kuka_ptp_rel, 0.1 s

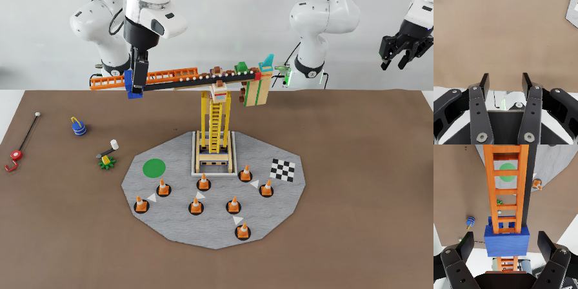R joints 53 -4 -22 -94 -18 87 -67, 487 -209 372, 8 -27 -96, 99 16 3, 87. L joints -9 -37 16 -132 8 97 2, 354 505 316, 0 0 -100, 7 -100 0, 50. Camera 1055 -45 890, -59 4 -81, 3 100 3

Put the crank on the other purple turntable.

R: PTP_REL {A1 0.05, A2 0.11, A3 0.05, A4 0.42, A5 0.04, A6 -0.33, A7 0.01}
L: GRIP(49.8)
